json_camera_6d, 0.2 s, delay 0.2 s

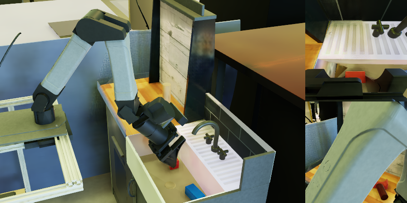R 52 187 1203, 63 52 58, 37 46 -81, 57. Camera 761, 0 -88 -48
{"arm": {"position": [0.052, 0.187, 1.203], "rotation": [0.688, -0.719, -0.097, 0.366, 0.459, -0.810], "gripper": 0.057}}

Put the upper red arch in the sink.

{"arm": {"position": [0.057, 0.185, 1.198], "rotation": [0.676, -0.728, -0.114, 0.350, 0.452, -0.820], "gripper": 0.016}}
